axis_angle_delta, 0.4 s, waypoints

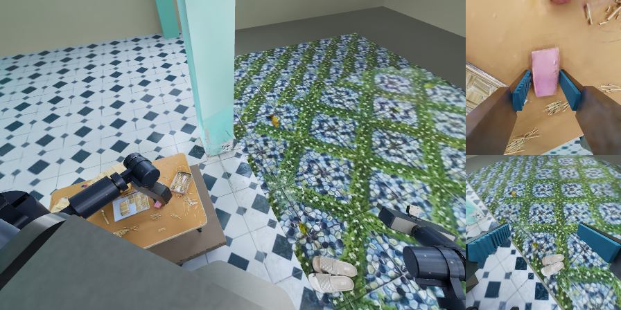R 634 -404 168, 74 0 -68, 0 -100 -1, 92. L 387 479 13, 0 0 -100, -4 -100 0, 37. Base. Head 22 52. Camera 145 29 860, 57 23 -79, 38 -93 1

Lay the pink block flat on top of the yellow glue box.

right position: 0.0 0.0 0.0; rotation: 0.54 -0.84 0.05 0.1; gripper: 9.2
left position: 0.0 0.0 0.0; rotation: 0.49 0.72 -0.49 0.1; gripper: 2.9
base: 0.0 0.0 0.0
head: -0.1 -0.1
